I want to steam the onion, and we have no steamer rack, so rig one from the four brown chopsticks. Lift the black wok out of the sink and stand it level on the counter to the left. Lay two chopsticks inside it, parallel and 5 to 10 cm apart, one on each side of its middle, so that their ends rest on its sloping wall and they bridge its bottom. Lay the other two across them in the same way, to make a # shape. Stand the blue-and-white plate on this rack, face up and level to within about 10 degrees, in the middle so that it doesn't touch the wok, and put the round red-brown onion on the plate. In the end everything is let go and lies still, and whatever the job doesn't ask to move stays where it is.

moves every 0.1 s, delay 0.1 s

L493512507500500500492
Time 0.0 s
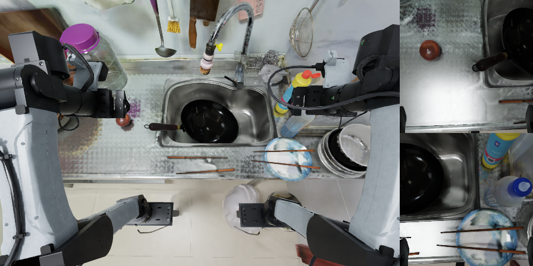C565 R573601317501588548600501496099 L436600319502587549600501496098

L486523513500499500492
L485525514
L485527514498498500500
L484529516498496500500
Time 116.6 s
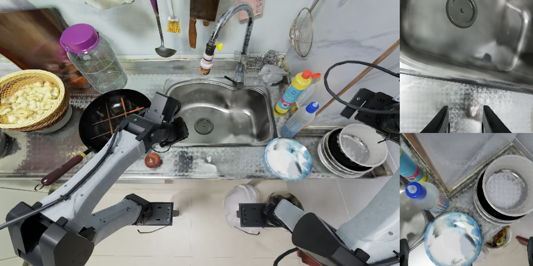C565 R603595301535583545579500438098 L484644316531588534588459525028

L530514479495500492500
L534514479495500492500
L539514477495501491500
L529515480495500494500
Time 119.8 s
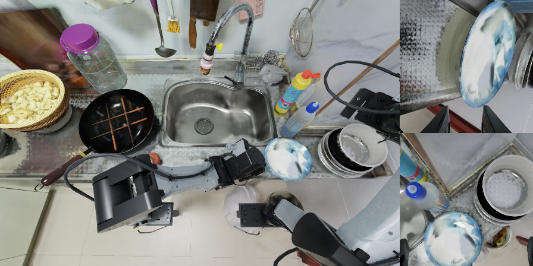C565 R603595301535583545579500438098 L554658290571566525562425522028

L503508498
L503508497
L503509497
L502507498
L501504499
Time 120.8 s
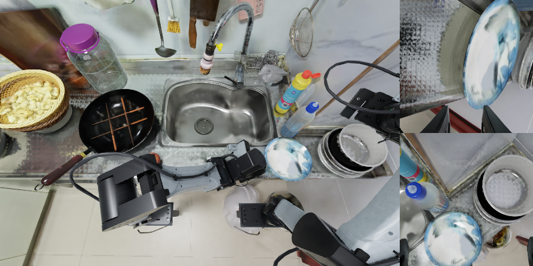C565 R603595301535583545579500438098 L555660290571566525563425522028

L521518505
L518518504
L510511503
L508507503
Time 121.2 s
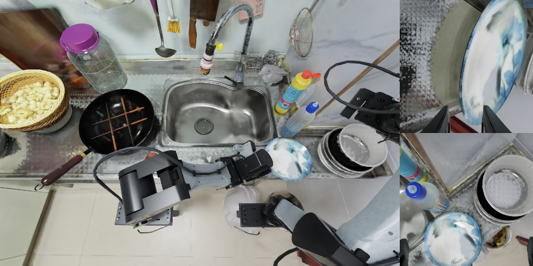C565 R603595301535583545579500438098 L562665291570567525563425521028

L508507503
L509509503
L507510502
L506509502
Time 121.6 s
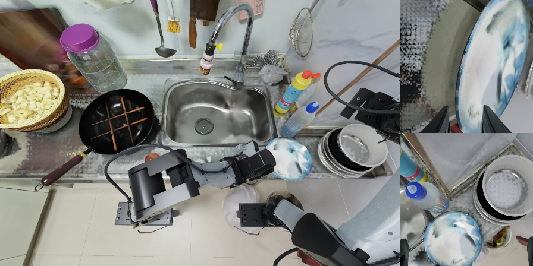C565 R603595301535583545579500438098 L565668292571566525563425521028

L506507502
L505507502
L505507502
L504507501
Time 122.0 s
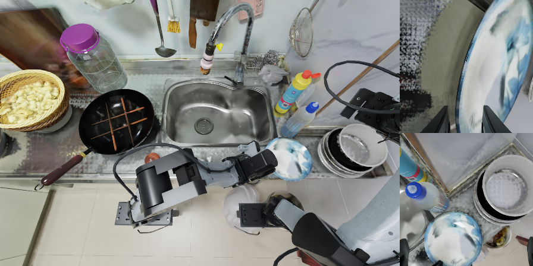C565 R603595301535583545579500438098 L567670293571566525563425521028

L502504501
L500502500
hold
hold
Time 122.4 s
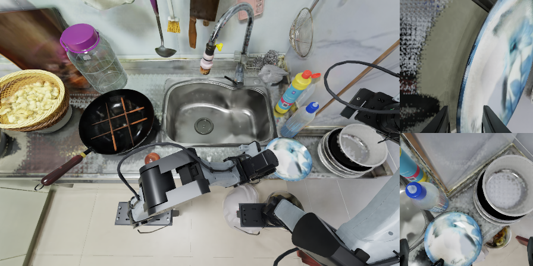C565 R603595301535583545579500438098 L568671293570566525563425521028

L499501500499500500472
L499501500499500500472
L500501500499500500492
L494508498499501503494
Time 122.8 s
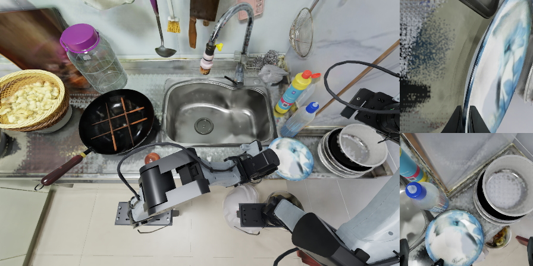C565 R603595301535583545579500438098 L569669293572564526561424522007

L494508498499501503494
L494508498499501503494
L495508498
L495507498
L496505498500501500494
L496503498501501499494
L495502498501501498494
L495500498502500498494
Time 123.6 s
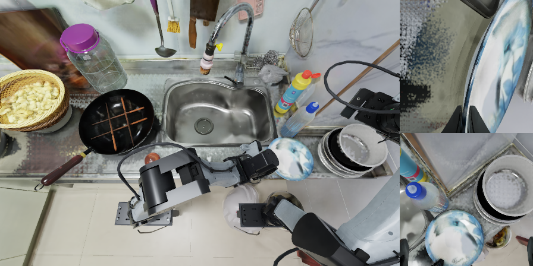C565 R603595301535583545579500438098 L569670293573564526560423521007

L496493497502500496494
L496486496503500495494
L497476494503501493494
L499466493504500491494
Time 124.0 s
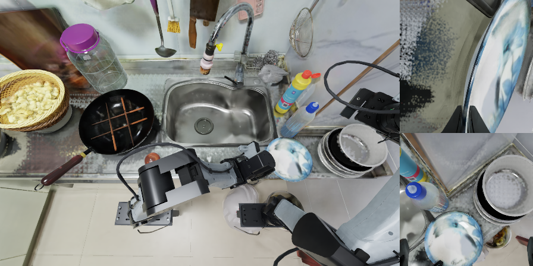C565 R603595301535583545579500438098 L568670293574562526558421521007

L503468495504500492495
L507469497503500492495
L509470500503500492495
L509470500503500492495
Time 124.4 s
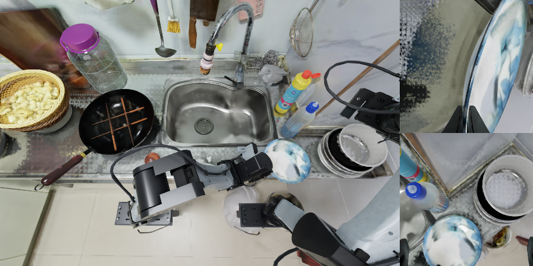C565 R603595301535583545579500438098 L566669291574562526558421520006

L509470500503500492495
L509470500503500492495
L508472501503500492495
L508475502503499493495
L507478503503499494495
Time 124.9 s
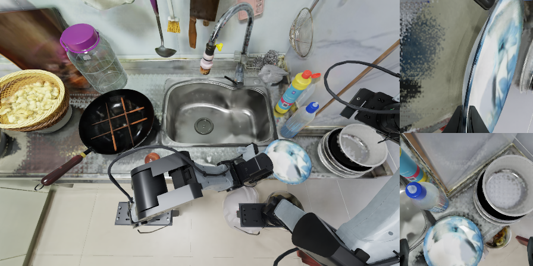C565 R603595301535583545579500438098 L566667290576560525557420520006

L506483504502499495495
L505489504501499496495
L503494503
L502497503
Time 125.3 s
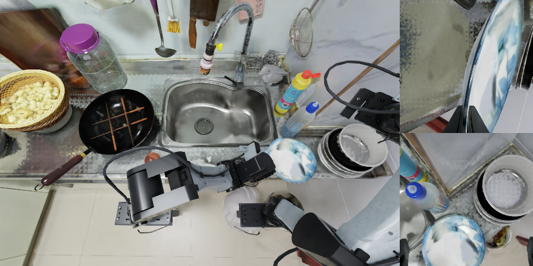C565 R603595301535583545579500438098 L567663290578557527554418518006

L502497502
L502498502
L502498502
L502498502
L502498502
L501498501
L502498501
L502498501
L502498501
hold
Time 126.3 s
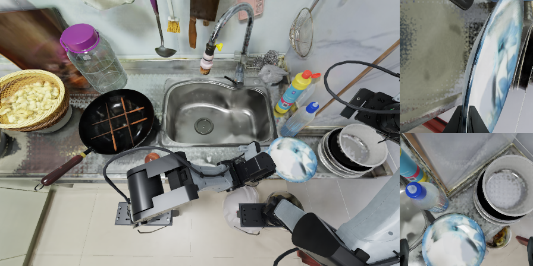C565 R603595301535583545579500438098 L567662291578556527553417519006

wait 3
L490497498
L480492497
L466490499500498501495
L455492501500496502495
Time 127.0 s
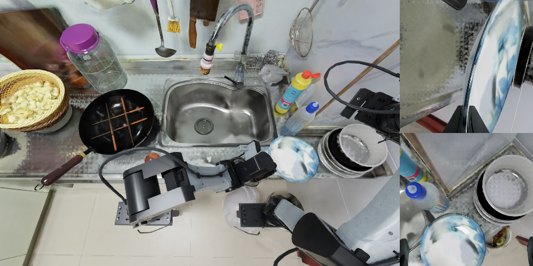C565 R603595301535583545579500438098 L566659290580554527551416518006

L457501504499496503495
L454508510499494504495
L451512512498493505495
L448511513498492505495
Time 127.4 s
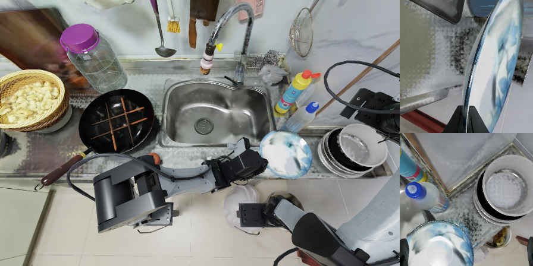C565 R603595301535583545579500438098 L555653292580552531548414520006

L449509514499492504495
L450509514499491503495
L449512514498491504495
L449513514498490504495
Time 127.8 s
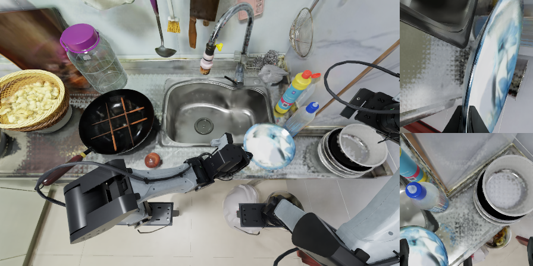C565 R603595301535583545579500438098 L542651298577551539545414524006

L449512514498490504495
L450513513498490504495
L450514512498489504495
L450514511497489504495
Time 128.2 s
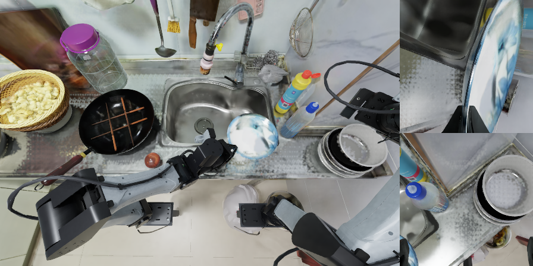C565 R603595301535583545579500438098 L528648305572549549540413528006

L450515511497489505495
L450513510497488504495
L451512508497488504495
L452512507497488504495
